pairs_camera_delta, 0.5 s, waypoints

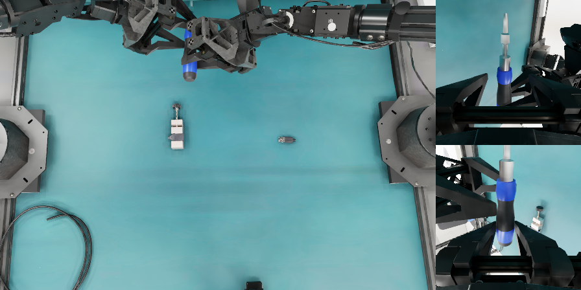R -50 -158 666, -78 15 60, 62 13 77, 25. L -59 -210 667, 83 9 55, 56 -20 -81, 63. Camera 784, 0 -20 -98

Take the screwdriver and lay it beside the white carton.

R: position x=+21 y=-6 z=-2 rotation rx=+0.0 ry=+1.1 rz=+0.4 grip=-25 | L: position x=-65 y=-6 z=-42 rotation rx=+0.6 ry=-0.1 rz=+0.2 grip=+1
